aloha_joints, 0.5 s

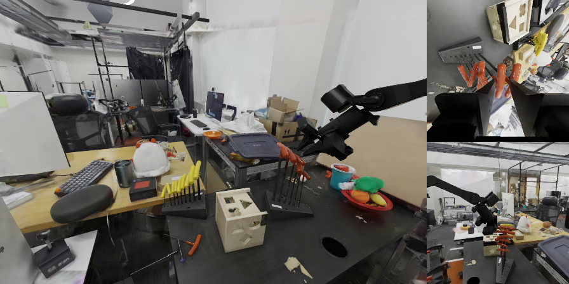R joints -11 115 89 -28 -15 -135, 518 -56 312, 62 14 -77, 58 59 57, 26. Camera 327 526 539, 71 -61 -35, -65 -76 1
[-0.192, 2.000, 1.556, -0.481, -0.259, -2.356, 0.30]

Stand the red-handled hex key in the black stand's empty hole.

[-0.211, 1.917, 1.539, -0.557, -0.272, -2.379, 0.32]
